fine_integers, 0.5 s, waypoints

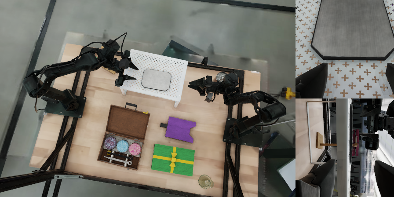R 185 -171 163, -3 100 -7, 3 7 100, 34. L 187 124 190, -2 -84 -54, -100 3 0, 50. Camera -198 -5 1147, 27 4 -96, 16 -99 0
18495,-17061,16343,49,-22625,-21156,3380,18655,12375,18971,15908,-16359,8664,4973

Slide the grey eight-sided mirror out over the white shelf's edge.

18801,-16914,16126,503,-22541,-21327,3374,18659,12373,18976,15895,-16377,8674,4984
